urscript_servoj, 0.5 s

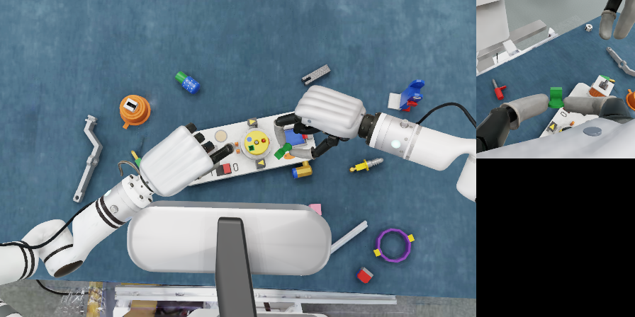R joints 61 -61 3 -85 -116 52 58, 351 -43 268, -53 63 -57, 67 72 17, 14, tips 0 97 119, -16 111 149, -14 79 81, -30 80 71, -46 83 61. L joints -35 -74 -6 -101 109 75 21, 331 71 287, 15 -72 -68, 44 -57 70, 32, tips 0 89 126, 20 120 148, 18 80 82, 34 81 71, 54 79 71. Camera 199 41 1120, 15 0 -99, 1 -100 0
servoj([1.0726, -1.0621, 0.0574, -1.4873, -2.0212, 0.9117, 1.0059]) # right
rq_move(218) # right
set_thumb([0.000, 0.097, 0.119]) # right
set_index([-0.016, 0.111, 0.149]) # right
set_middle([-0.014, 0.079, 0.081]) # right
set_ring([-0.030, 0.080, 0.071]) # right
set_little([-0.046, 0.083, 0.061]) # right
servoj([-0.6151, -1.2883, -0.1069, -1.7690, 1.9083, 1.3145, 0.3701]) # left
rq_move(169) # left
set_thumb([0.000, 0.089, 0.126]) # left
set_index([0.020, 0.120, 0.148]) # left
set_middle([0.018, 0.080, 0.082]) # left
set_ring([0.034, 0.081, 0.071]) # left
set_little([0.054, 0.079, 0.071]) # left

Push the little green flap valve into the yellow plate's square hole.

rq_move(255) # right
set_thumb([0.000, 0.097, 0.120]) # right
servoj([-0.7618, -1.2169, -0.1037, -1.6636, 2.0755, 1.2986, 0.3913]) # left
rq_move(153) # left
set_index([0.020, 0.119, 0.148]) # left
